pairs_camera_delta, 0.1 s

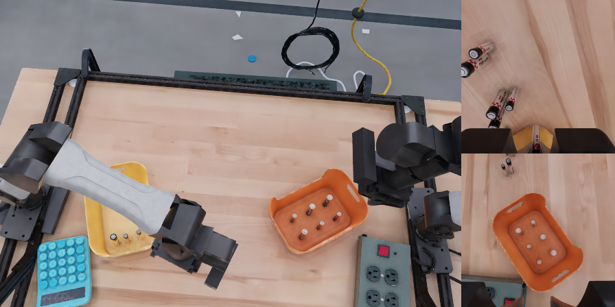R 279 80 828, -47 35 81, 10 -89 44, 33. L -144 192 899, -11 40 91, -44 80 -40, 7. Camera 967, 2 -44 -90

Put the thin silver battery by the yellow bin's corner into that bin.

R: position x=+0 y=+0 z=+0 grip=-1 | L: position x=-7 y=-35 z=-61 rotation rx=-0.4 ry=-0.3 rz=-2.8 grip=-7
